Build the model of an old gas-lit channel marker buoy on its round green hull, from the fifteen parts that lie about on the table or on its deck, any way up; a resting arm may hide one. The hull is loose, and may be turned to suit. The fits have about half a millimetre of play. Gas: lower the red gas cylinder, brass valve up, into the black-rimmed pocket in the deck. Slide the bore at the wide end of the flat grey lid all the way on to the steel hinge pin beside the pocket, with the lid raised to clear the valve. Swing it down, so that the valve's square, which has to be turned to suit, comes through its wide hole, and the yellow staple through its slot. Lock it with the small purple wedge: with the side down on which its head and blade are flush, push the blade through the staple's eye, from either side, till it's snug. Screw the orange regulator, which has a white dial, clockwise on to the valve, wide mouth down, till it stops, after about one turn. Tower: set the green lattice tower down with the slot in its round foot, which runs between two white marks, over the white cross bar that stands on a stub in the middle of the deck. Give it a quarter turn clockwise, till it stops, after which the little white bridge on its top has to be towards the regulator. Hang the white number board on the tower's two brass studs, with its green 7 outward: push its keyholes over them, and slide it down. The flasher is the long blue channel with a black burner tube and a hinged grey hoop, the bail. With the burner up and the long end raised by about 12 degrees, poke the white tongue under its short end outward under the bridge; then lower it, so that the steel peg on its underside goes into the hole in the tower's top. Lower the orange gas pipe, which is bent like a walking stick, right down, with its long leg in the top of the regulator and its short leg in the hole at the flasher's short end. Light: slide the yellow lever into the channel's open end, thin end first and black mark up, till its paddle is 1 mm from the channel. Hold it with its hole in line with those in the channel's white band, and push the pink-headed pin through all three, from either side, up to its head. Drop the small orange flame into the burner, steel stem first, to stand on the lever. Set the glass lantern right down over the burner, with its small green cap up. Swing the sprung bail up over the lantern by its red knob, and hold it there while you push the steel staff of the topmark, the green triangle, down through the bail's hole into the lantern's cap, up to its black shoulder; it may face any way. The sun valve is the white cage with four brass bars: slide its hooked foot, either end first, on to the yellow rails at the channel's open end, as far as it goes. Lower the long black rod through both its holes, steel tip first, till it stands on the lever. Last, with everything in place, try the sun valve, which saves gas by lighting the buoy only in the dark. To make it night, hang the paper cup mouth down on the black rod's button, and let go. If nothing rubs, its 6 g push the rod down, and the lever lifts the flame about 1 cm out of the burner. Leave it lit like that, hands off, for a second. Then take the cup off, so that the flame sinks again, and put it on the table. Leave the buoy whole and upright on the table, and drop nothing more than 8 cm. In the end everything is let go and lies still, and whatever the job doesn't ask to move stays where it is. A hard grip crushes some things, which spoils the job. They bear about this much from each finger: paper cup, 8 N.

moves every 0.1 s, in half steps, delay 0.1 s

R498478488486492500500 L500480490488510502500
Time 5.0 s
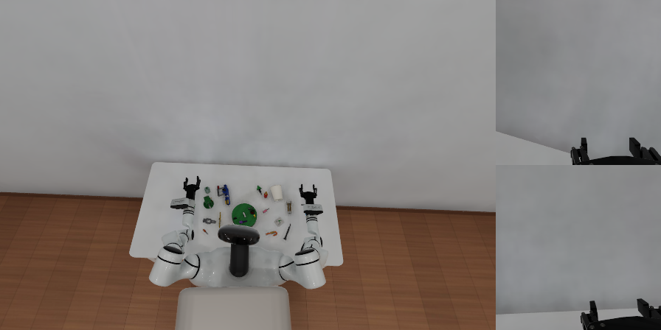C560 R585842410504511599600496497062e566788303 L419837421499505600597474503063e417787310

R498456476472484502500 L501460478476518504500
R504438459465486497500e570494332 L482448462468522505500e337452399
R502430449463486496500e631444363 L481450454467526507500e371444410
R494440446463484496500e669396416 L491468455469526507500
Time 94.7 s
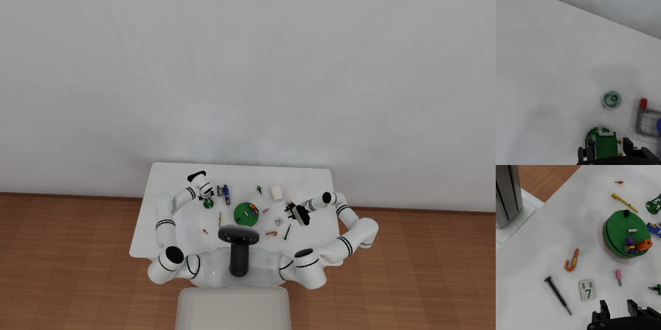C560 R552837365456589511450466579033e604740310 L439854397489597523591500540045e413755342

L500516502502500498500
L500510502
L496510501
L499512504
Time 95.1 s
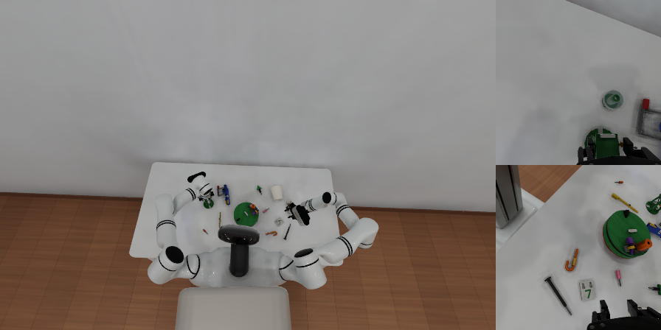C560 R552837365456589511450466579033e604740310 L439857397490597524591499540045e414756341

L498512502
L500506500500500500476
L500502500500500500476
L500502502500500500485
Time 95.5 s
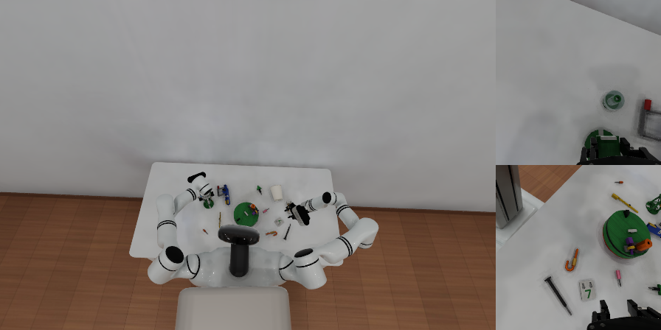C560 R552837365456589511450466579033e604740310 L439858398490597524591499541034e414757341

L500502502500500500490
L500502500500500500490
L500502500500500500490
hold
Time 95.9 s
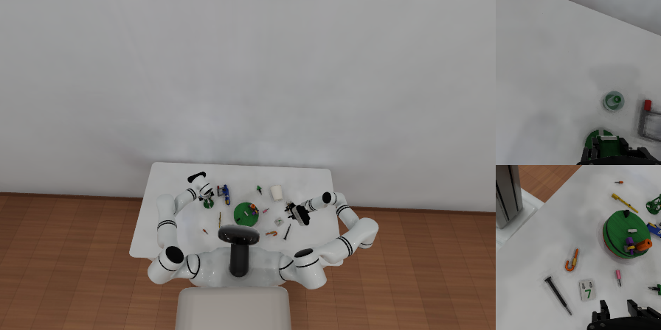C560 R552837365456589511450466579033e604741310 L439858398490597524591499540032e414756341

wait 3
R500500500508486499500 L502472498
R500500500514470498500 L502442498
R500504498512472496500 L507426503502496500490
R500504500512478496500 L512428500502494502490
R500502500512478496500 L517434495502496500490
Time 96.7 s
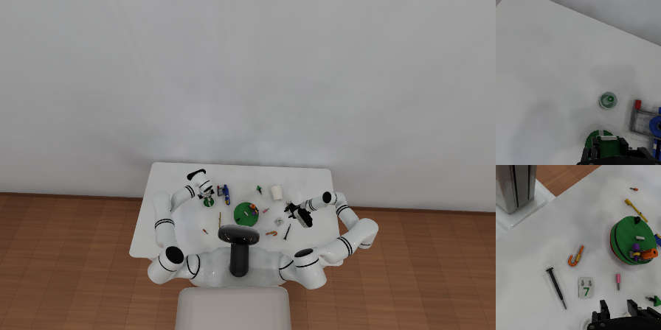C560 R552837365456589511435460565033e604741310 L441847397490597523591499542032e412751343

R500502498510478498500 L535448491502494500490
R500502498512476498500 L546460485500492502490
R502502500510480497500 L560468481500496500490
R500502498510480497500 L563478478500496498490
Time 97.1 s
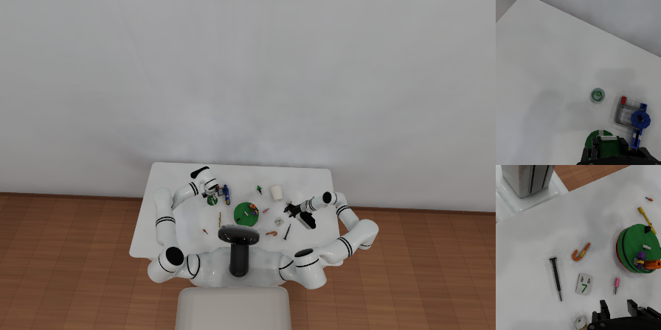C560 R552837365456589511424457549033e604742309 L448838394488597523588499547032e416747345

R498500500512478498500 L565488476500494500490
R498502498510478498500 L567490474500496500490
R500504498510478497500 L567492476500496500490
R502502500512478496500 L567492476500494500490
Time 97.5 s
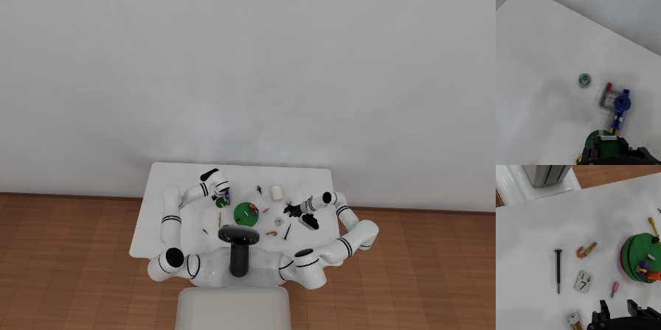C560 R552837365456589511417455532033e604743309 L461835389487597522586499552032e425746347

R500502500510478498500 L569492475500496500490
R500502498510478498500 L569494473500496500490
R500502500510478497500 L569496473500494500490
R500502498510480497500 L569496473500496498490
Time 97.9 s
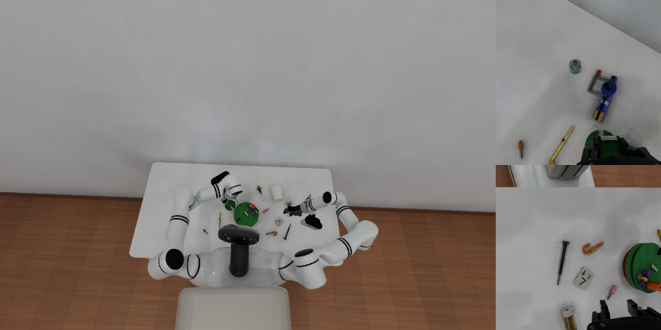C560 R552837365456589511412455512033e604744309 L474833384486597522583499556032e437746347

R498502500512478498500 L569498473500496498490
R500502500510478498500 L563500474500494500490
R502502500508484497500 L555502475500494500490
R500502500506488497500 L542502482
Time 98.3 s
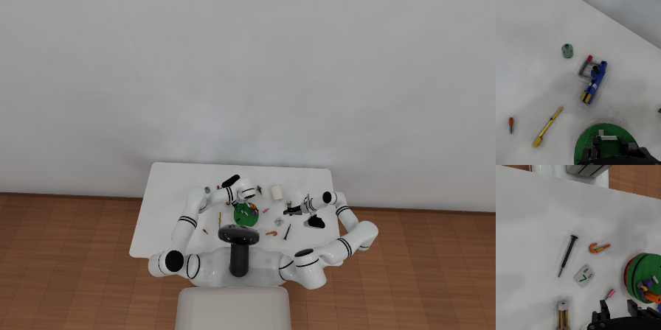C560 R552837365456589510410456494033e604744309 L487833379486597521580499560032e449746345

R498500500506488499500 L526512488500498500490
R500500502506490499500 L519520493502496500490
R502502502506492499500 L516520496
R502504500504492499500 L512516496500498500490e517496493
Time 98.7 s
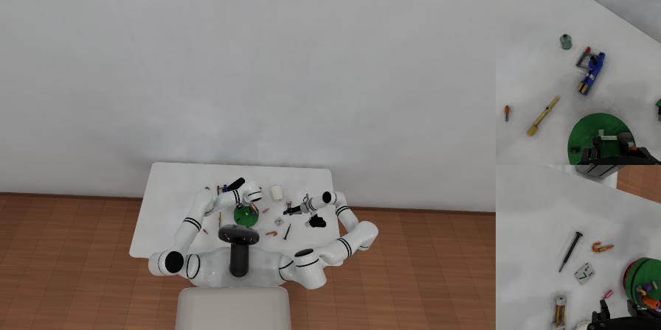C560 R552837365456589511411458485033e604745309 L492836377485597521578499562032e455746343

R500502500504494499500 L508514499e514492496
R500502500502494500500 L512512500
R500502500502494500500 L512512498500498498490
R500500502504494497500 L510512497
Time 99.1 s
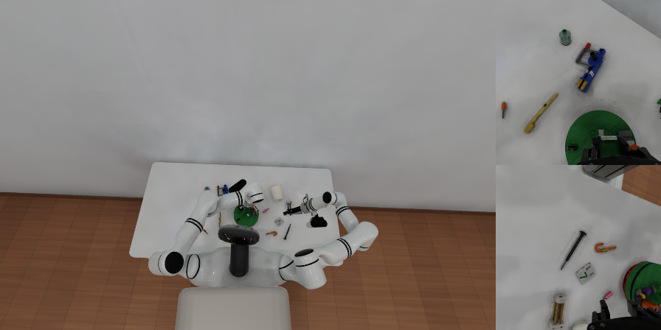C560 R552837365456589511412459478033e604745309 L493839376484597520578499563032e458746341

L508510499
L506506499
hold
hold
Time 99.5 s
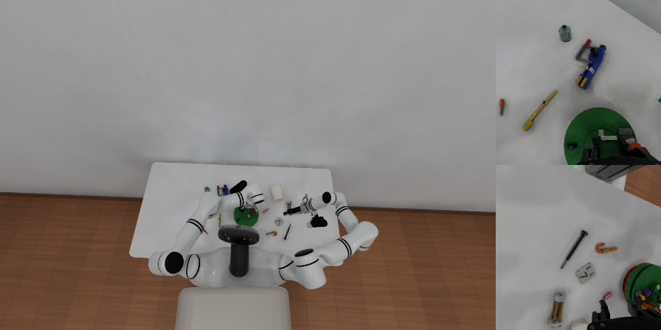C560 R551837365456589511412459476033e604745309 L494840376485597520577499563032e460747340

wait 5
L500504502
L500510502
L498510500
L498508500
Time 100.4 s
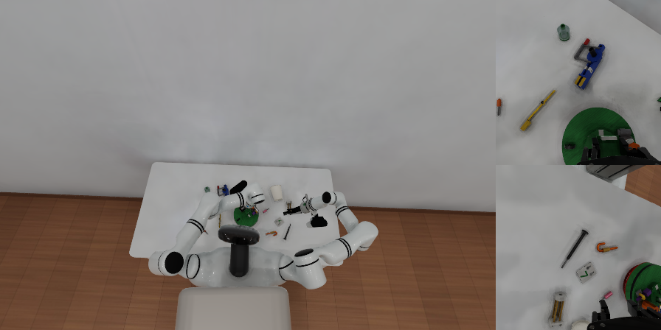C560 R552837365456589511412460476033e604745309 L495841376485597520577499563032e460747340

L498508500
L498508500
L498508498
L498508500
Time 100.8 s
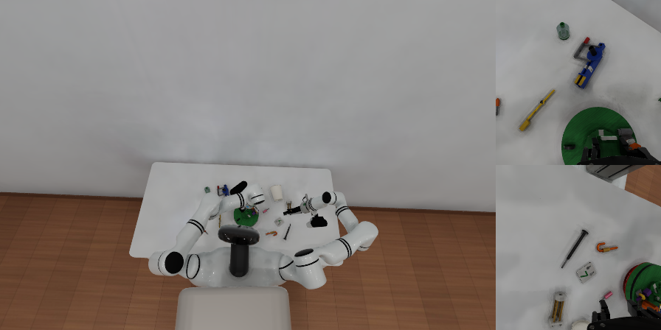C560 R552837365456589511412460476033e604745309 L495842376485597520577499563032e460748340

L498510500e506492499
L500500500
L500500500500500500490
hold
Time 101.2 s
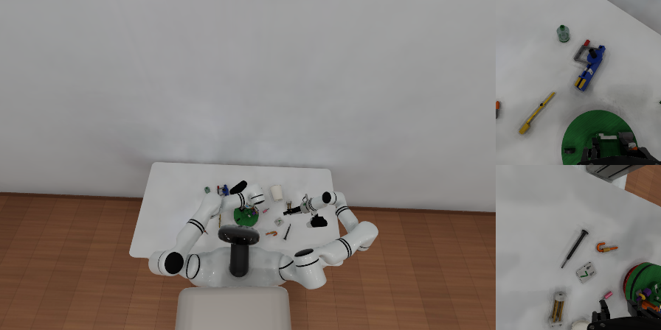C560 R552837365456589511412460476033e604745309 L494843377484596521578499563032e461747340

hold
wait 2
L501498496
L502496490498498498490
L501498492
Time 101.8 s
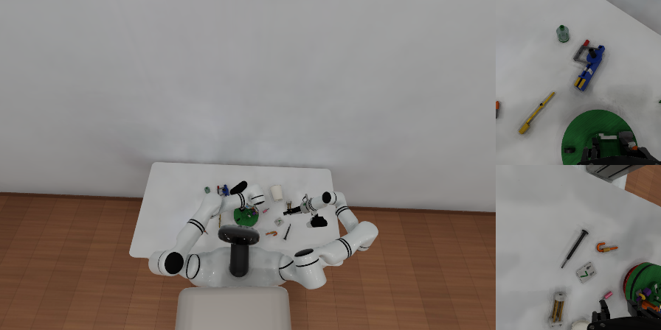C560 R552837365456589511412460476033e604745309 L494843377484596521578499563032e461747340

L500502498
L500504500
L500506500
L500508498
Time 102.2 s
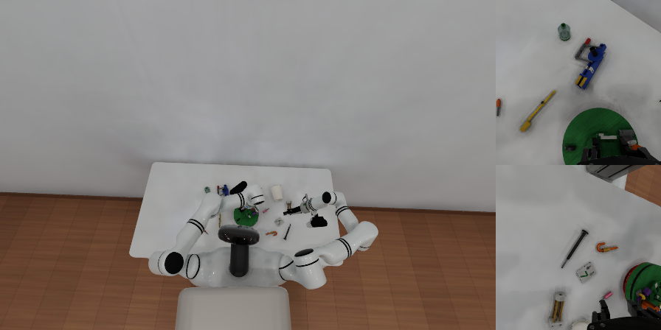C560 R552837365456589511412460476033e604745309 L494843376484597521577499564032e461747340

L500500500
hold
hold
hold
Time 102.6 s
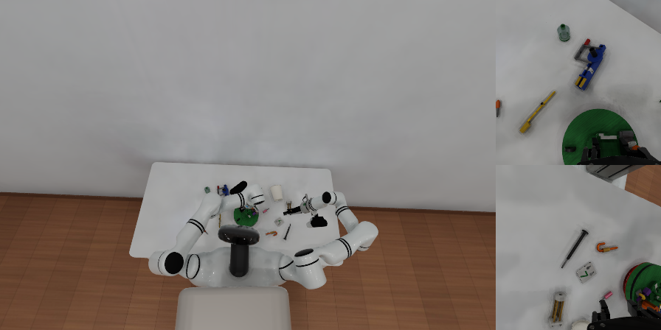C560 R552837365456589511412460476033e604745309 L494843377484597521577499563032e461747340

L501498496
L501494494
L499498496
L500502500
L500506502
